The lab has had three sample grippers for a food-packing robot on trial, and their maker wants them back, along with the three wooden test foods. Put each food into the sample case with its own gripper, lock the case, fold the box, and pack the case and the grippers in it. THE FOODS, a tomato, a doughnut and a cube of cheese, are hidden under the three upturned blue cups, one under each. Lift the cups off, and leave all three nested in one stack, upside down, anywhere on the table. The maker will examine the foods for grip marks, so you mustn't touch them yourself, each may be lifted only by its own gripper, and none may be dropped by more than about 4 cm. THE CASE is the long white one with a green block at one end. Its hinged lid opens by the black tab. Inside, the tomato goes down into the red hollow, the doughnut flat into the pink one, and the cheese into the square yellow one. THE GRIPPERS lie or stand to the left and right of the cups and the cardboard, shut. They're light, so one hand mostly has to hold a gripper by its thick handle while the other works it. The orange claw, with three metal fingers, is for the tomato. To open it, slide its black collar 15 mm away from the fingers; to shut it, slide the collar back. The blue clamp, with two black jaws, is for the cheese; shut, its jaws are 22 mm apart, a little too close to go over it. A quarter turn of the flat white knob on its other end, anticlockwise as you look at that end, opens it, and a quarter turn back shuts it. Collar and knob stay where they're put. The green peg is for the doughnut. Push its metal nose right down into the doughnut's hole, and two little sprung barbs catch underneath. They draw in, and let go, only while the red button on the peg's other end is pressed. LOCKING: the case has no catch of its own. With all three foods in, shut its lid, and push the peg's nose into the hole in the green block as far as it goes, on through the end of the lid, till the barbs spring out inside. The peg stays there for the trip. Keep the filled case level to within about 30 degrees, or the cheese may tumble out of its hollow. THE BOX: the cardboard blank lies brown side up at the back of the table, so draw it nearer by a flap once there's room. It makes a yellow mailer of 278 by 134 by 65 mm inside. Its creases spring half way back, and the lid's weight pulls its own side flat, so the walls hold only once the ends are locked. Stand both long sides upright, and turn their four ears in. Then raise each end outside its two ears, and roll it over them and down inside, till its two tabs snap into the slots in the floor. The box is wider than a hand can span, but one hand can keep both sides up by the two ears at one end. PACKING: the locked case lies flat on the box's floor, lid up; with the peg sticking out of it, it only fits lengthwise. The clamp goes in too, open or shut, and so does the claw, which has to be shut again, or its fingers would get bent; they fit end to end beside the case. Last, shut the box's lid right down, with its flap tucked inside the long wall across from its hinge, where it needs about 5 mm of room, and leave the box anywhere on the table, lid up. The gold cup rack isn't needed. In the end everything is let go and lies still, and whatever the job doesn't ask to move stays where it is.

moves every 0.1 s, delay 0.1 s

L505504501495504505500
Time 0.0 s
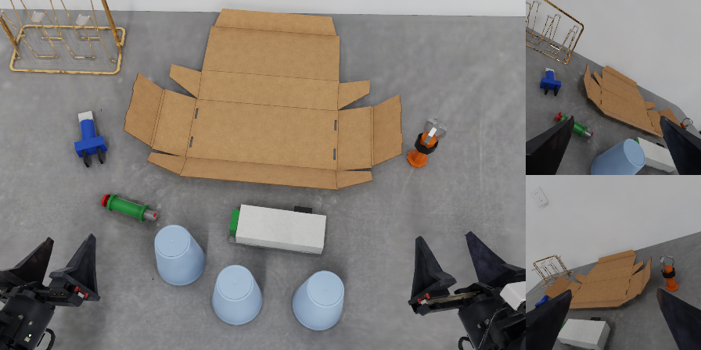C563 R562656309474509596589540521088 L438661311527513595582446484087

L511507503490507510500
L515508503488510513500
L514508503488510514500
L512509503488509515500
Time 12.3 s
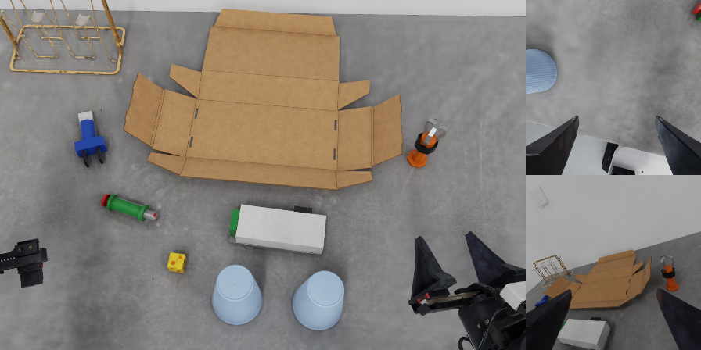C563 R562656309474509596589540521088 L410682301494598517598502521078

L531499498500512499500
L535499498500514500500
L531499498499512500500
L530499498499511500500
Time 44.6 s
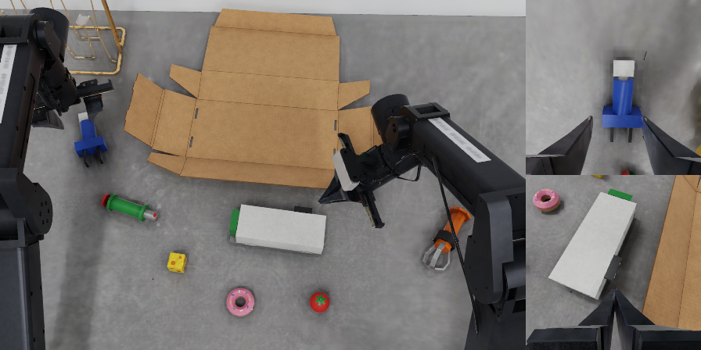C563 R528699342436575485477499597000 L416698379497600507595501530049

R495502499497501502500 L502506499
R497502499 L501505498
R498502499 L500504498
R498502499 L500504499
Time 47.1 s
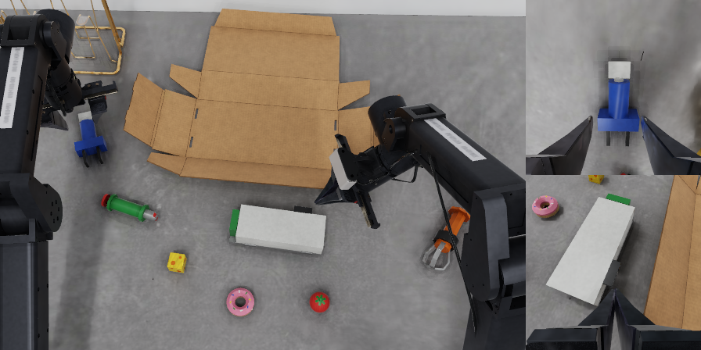C563 R527700341434574484478501597000 L417700379497600505596501529049

R488520502 L499517508
R487520503501499500500 L500521505
R490510500 L500522504
R492499496 L499519507503500500500
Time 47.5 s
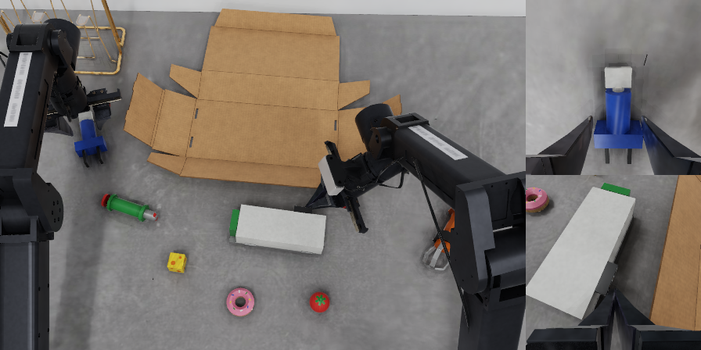C563 R523707342434573483477502597000 L417708380497600503596502527049

R494490493502500500500 L499508508504500500460
R494486492504499499500 L500501504502500500460
R496483492505499499500 L500496503502500500464
R498483492505500499500 L500496502502500500474
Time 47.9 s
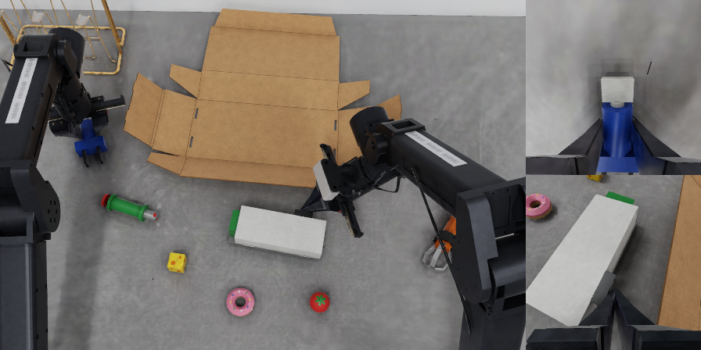C563 R521704339434574485477499597000 L417712381497600505596502527026

R499483490505500499500 L499496489501506500474
R499483489506500498500 L498496476501511500474
R498484487507500498500 L497496471502514500490
R498485485507500498500 L496497473503514500490
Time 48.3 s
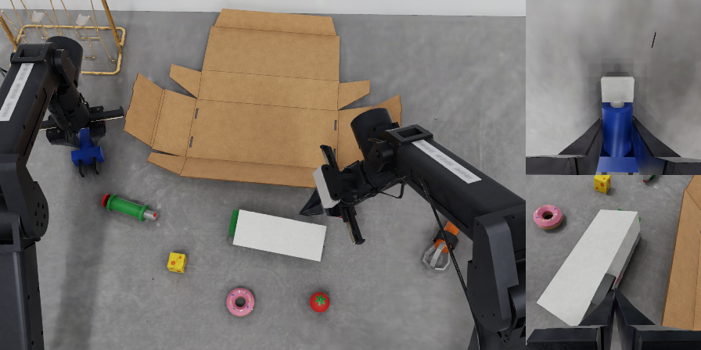C563 R520698335434575489477494597000 L417712374497600503598502519026

R498487483507500498500 L497498473503515500490
R498489481507500498500 L497498472502515500490
R498492480507501498500 L498498484502510500490
R497494480508501498500 L499498496502505499490
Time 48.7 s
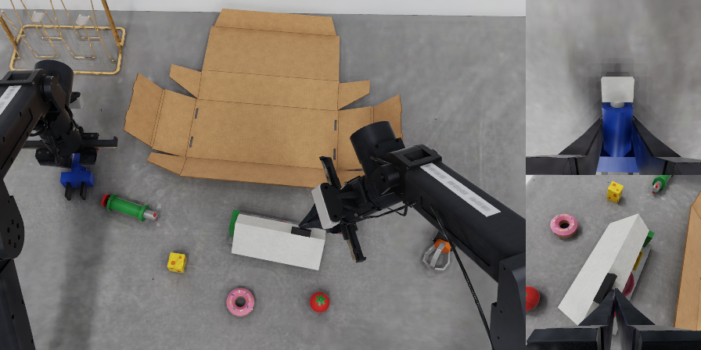C563 R519694328435576493476488596000 L416712363498600504600502503026

R497497482508501498500 L500498502502501499514
R497499484508501498500 L501498501501500499506
R499499493506501499500 L501498500493500499500
R500498501504501499500 L501498500485500499500
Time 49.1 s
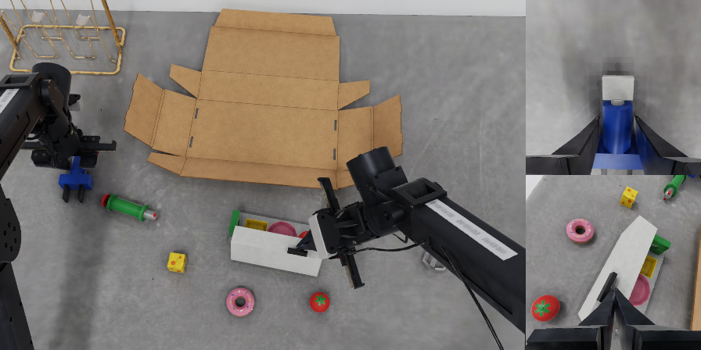C563 R518693319436577499476482595000 L416711363498600505600502499033

R504488504503501499500 L501501497479500499500
R507478503 L501503490475500500500
R509471503 L501502489482500500500
R510471501 L501501487490500500500
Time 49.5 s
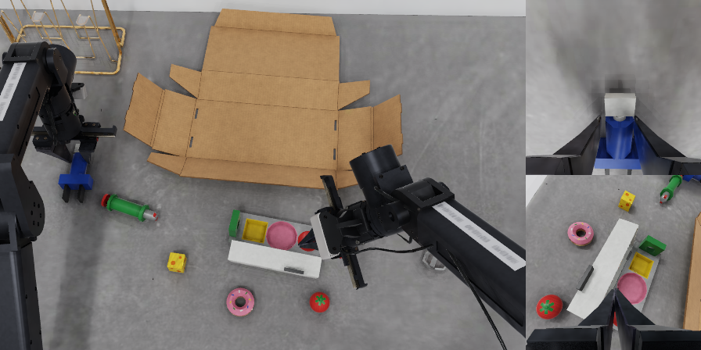C563 R519688319436577500477480595000 L415711365499599485600501498032

R507482499 L501499493496499500468
R503491499 L500499498499499500468
R501497500 L500499497499499500474
R500496501 L500500497499500500474
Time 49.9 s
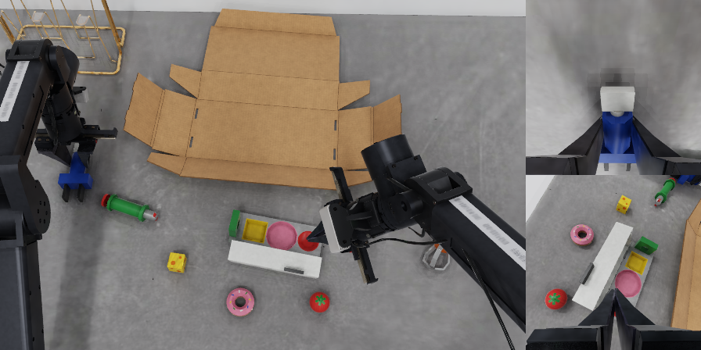C563 R521683319437578501477481595000 L416711363499598480600501499026

R500496501 L500500498499500500474
R500496501 L502484497501501499490
R500497501 L504470496502502498490
R500498501 L504462496503503497490
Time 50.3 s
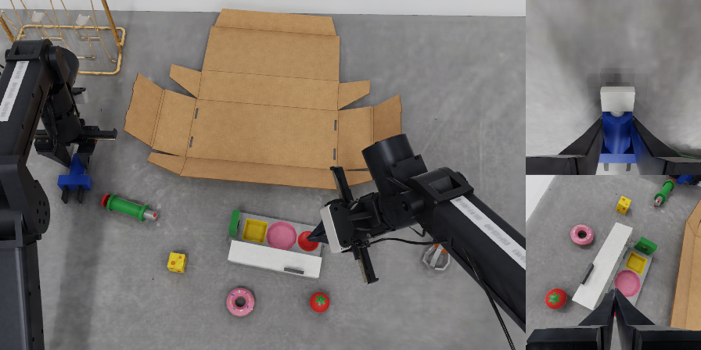C563 R521683319437578501477480595000 L416709362499598479600501498026

L510471492506507493490
L515482487508511490490
L518489488512513487490
L519493492514514487490
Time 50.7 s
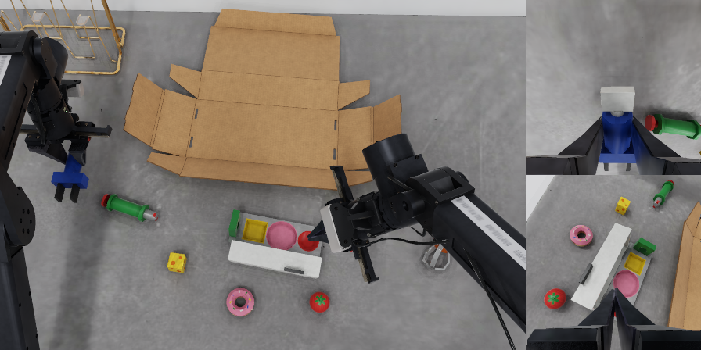C563 R521682319437577501477479595000 L419699357506599485599493490026

R493498500497507499514 L520494492514514486490
R485495500494514499506 L519493492514514486490
R481493501492520499505 L519493492514514486490
R481493502491522499500 L519493492514514487490
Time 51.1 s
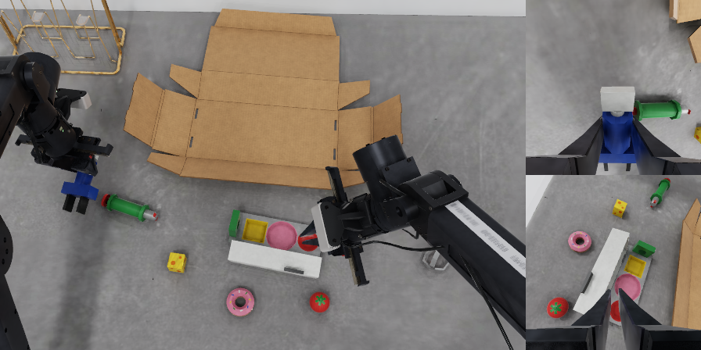C563 R518681318438578504485484597006 L427697352520598497594479472026

R481493502490522499500 L519492492514514486490
R481492502491522499500 L520492491514515486490
R481492503491523499505 L519491490514514486490
R481493503491523499505 L520491490514514486490
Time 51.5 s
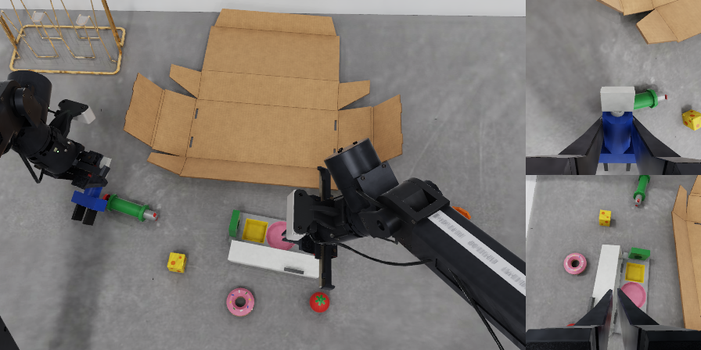C563 R511679318441580509506493600005 L432695347534594505585471456026

R481494503491523499505 L520490490515514485490
R481495503491522498500 L520490490515514485490
R482495503491522498505 L520490490515514485490
R482495502490523498500 L521490490514514485490
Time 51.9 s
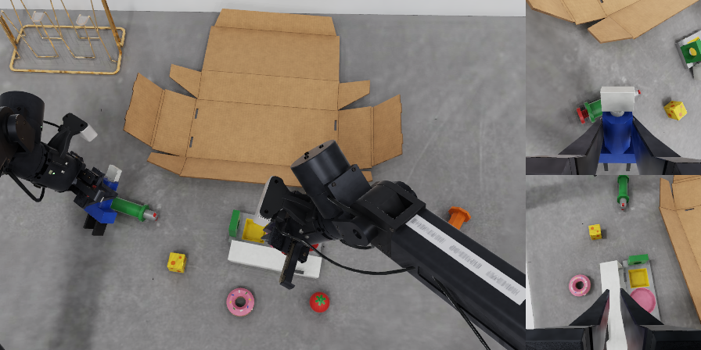C563 R503676317446583515534505594011 L440693341551585511570466437026

R483496502490523498505 L521489489514515485490
R482496502490523498500 L521488489515515485490
R483496502491522498500 L521488488515514485490
R483496501491522498500 L520488488515514485490
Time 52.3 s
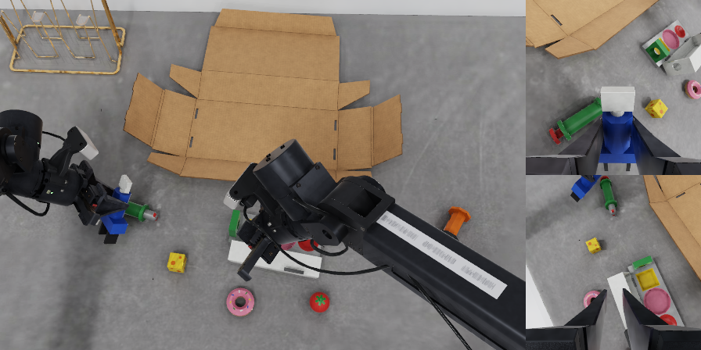C563 R497673317451585518554513583016 L446690336565575512555465424026

R483496501491522498505 L520488487515514484490
R483496501491523498505 L520487487515514484490
R483496501491523498506 L521487487515514484490
R484496501491523497500 L521486487515514484490
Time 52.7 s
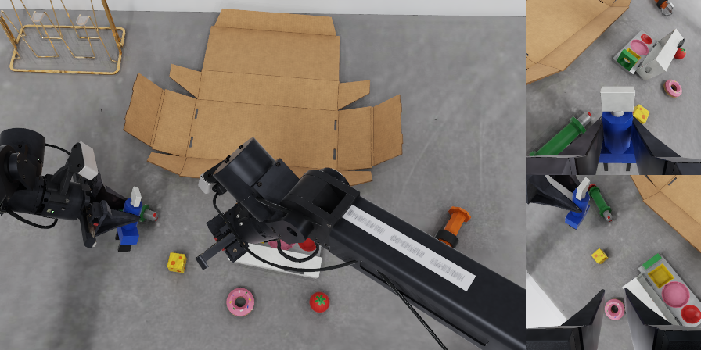C563 R488670316458589520575522563021 L453688330579560510534471411026

R484497502491522497500 L521487485514514484490
R484498501491522497500 L521486484514514484490
R484498501491522497500 L520487483513513484490
R484498501491523497500 L520487483513513484490
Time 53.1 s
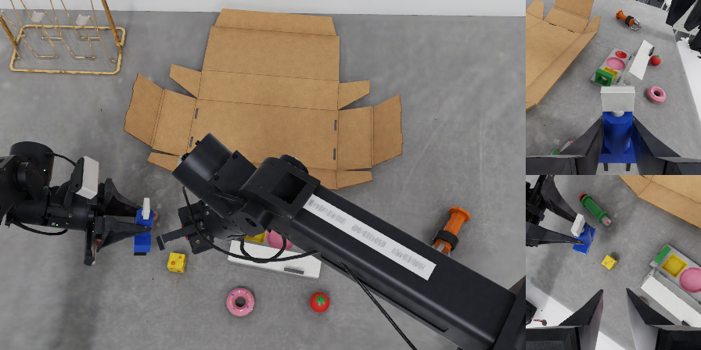C563 R482668316464591519587526543023 L459685325588548505516480403026

R485498501491523496500 L520488484513513484490
R486498500491522496500 L520488484513513483490
R493501501494515497500 L513491489508508488490
R494503501495514496500 L510497491507506490490
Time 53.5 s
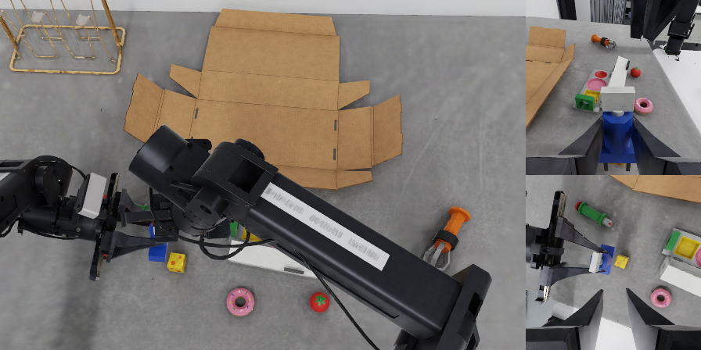C563 R474664315470594516595528515023 L466682319595532494496494400026

R491502503495515496500 L509502493506505491490
R491504501495514496500 L508503493505504491490
R496510501496510496500 L505499496503502494490
R498511503498507497500 L503496499501500496490
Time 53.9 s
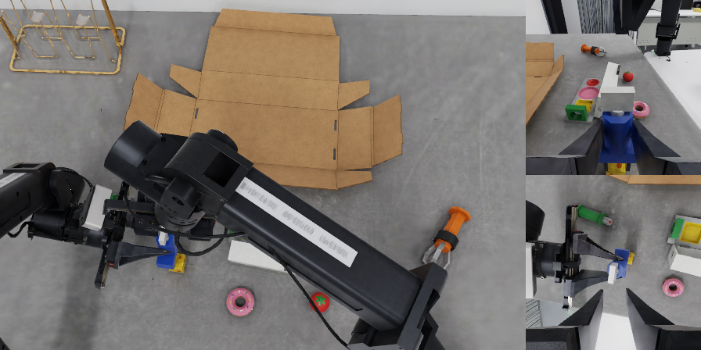C563 R470663314473595514596527499023 L468684316596526489488501401026

R497512504499506497500 L502495500500499496490
R496511504499505498500 L502495500500499497490
R496512503499505498500 L501495501500499497490
R496512503499504498500 L501495501499499497490
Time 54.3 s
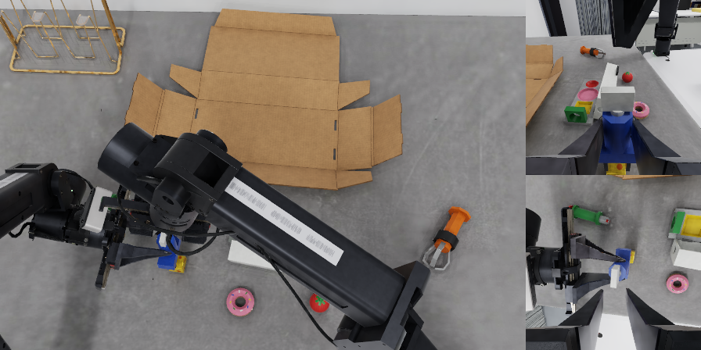C563 R469666314475596512596526492023 L469684316596525489488502401026

R497510503500503498500 L501496500499499497490
R499507502500502498500 L501497501
R500505503
R501506503
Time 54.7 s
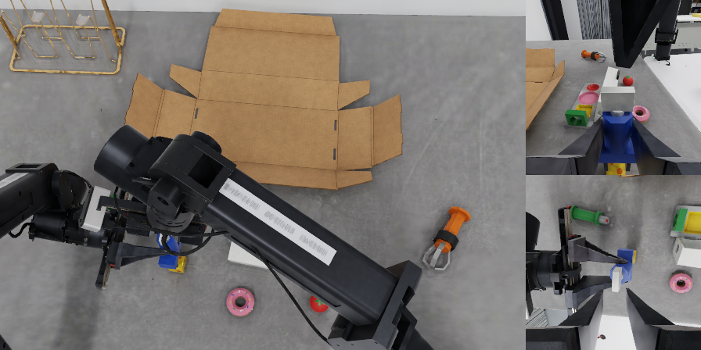C563 R468667315475596512596526490023 L469683316597522489489502401026

R501507503
R501506503
R500503503
R500503503
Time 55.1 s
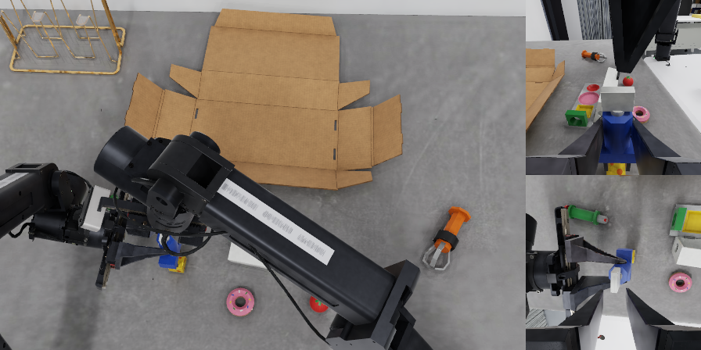C563 R468668314477597512596525489023 L469683316597522489489502401026

R500502502
hold
hold
hold
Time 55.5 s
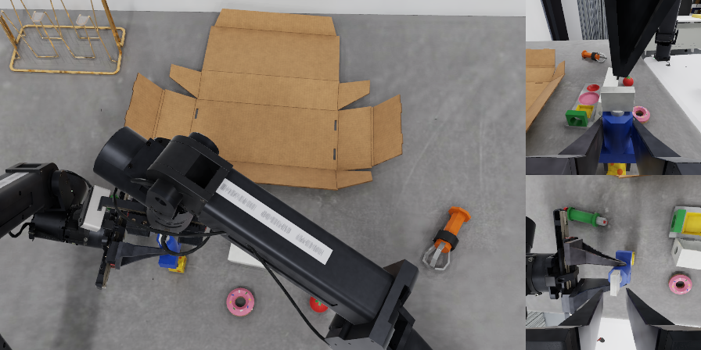C563 R468668315477597513596524489023 L469683316597522489489502401026

hold
R498506501500502500500 L500500499500501499490
R497512502500503500500 L501499499500503498490
R496514502
R494510503
R495503502501501503488
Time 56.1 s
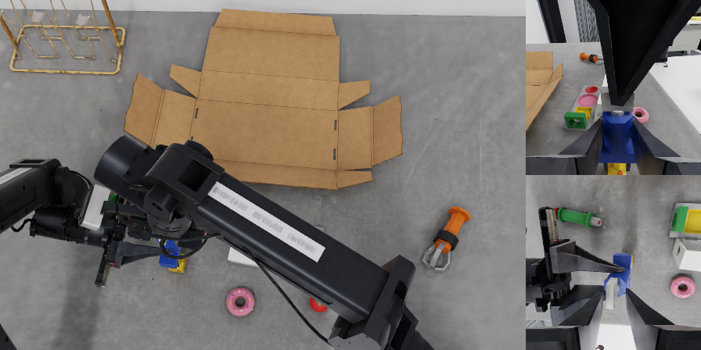C563 R467675316479597512596522486023 L469683316597520487486502401026

R498499501501500502488
R499495500501500502492
R498494500
R498494500
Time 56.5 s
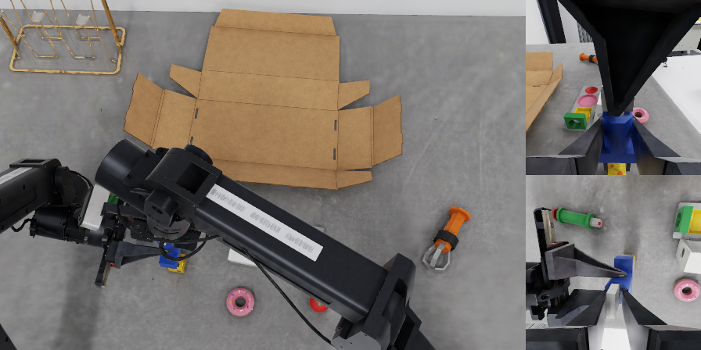C563 R467676316479597513596523486014 L469683316597520487486502401026

R498494500
R498495500505480499507
R498495500510461496500
R498496500513448494500 L499502499
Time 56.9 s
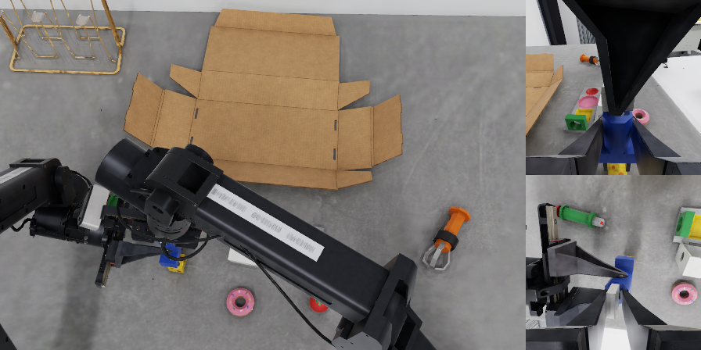C563 R467676316479597513598522498014 L469682316597519488487503401026

R498498499513445493500 L499504498
R498499498513444493500 L499504498
R498501498513445493500 L499504498
R499501499513445492500 L499502500
